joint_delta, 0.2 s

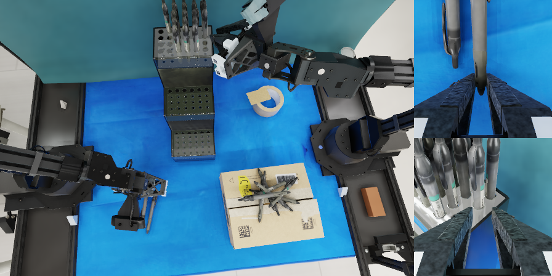R joints -11 -12 12 -63 42 69, 208 -44 372, 71 62 -33, 66 -76 0, 17. L joints -14 1 44 -2 45 89, -68 205 34, -2 2 -100, 21 98 1, 8. Camera -146 18 779, 29 -3 -96, -11 -99 0

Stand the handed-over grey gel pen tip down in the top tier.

R504499507499500506501 L500496494499501498492
